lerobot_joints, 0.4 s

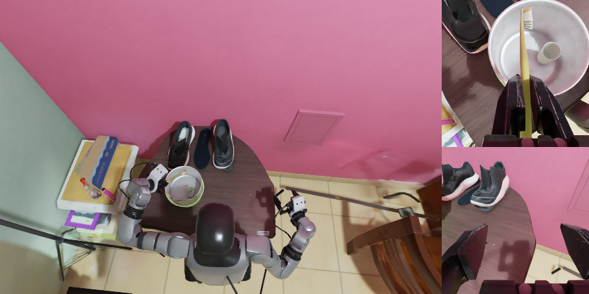R joints 8 -27 -55 -32 28 49 60, 236 -284 190, 89 35 -28, 36 -93 -4, 80. L joints -29 88 12 -18 -37 77 -66, 267 232 209, 42 -43 -80, -67 -74 5, 9. Camera -105 9 1205, 49 -1 -87, 2 -100 2
{"right_j1.pos": 8.4, "right_j2.pos": -27.1, "right_j3.pos": -55.4, "right_j4.pos": -31.9, "right_j5.pos": 27.6, "right_j6.pos": 49.2, "right_j7.pos": 59.7, "right_grip.pos": 100, "left_j1.pos": -29.0, "left_j2.pos": 87.5, "left_j3.pos": 12.3, "left_j4.pos": -18.0, "left_j5.pos": -36.9, "left_j6.pos": 77.4, "left_j7.pos": -65.8, "left_grip.pos": 11}

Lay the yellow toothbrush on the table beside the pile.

{"right_j1.pos": 8.4, "right_j2.pos": -27.1, "right_j3.pos": -55.4, "right_j4.pos": -31.9, "right_j5.pos": 27.6, "right_j6.pos": 49.2, "right_j7.pos": 59.7, "right_grip.pos": 100, "left_j1.pos": -17.9, "left_j2.pos": 80.8, "left_j3.pos": 26.1, "left_j4.pos": -13.5, "left_j5.pos": -39.0, "left_j6.pos": 76.4, "left_j7.pos": -60.1, "left_grip.pos": 0}
